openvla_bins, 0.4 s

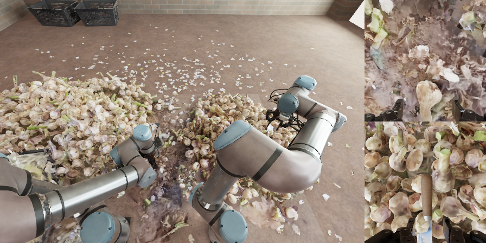R 524 27 919, -2 63 78, -83 -44 34, 45. L -181 238 939, -1 62 78, 49 69 -54, 74. Camera 964, 1 -63 -78

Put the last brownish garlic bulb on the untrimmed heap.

128 128 128 128 128 128 129 127 127 128 128 128 127 213
